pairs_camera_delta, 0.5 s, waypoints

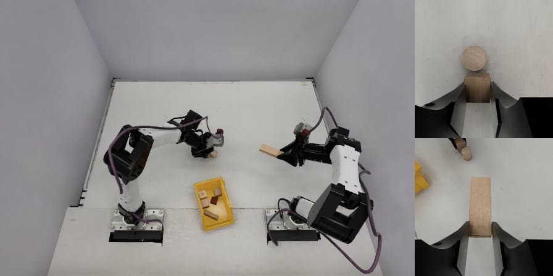R 288 62 880, -81 -16 56, 49 -71 50, 30. L -5 67 1033, 65 40 65, -3 87 -50, 30. Camera 963, 0 -50 -87

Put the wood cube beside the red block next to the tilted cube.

R: position x=+0 y=+0 z=+0 grip=-30 | L: position x=+1 y=+1 z=+9 rotation rx=+0.8 ry=-1.9 rz=+0.0 grip=-30
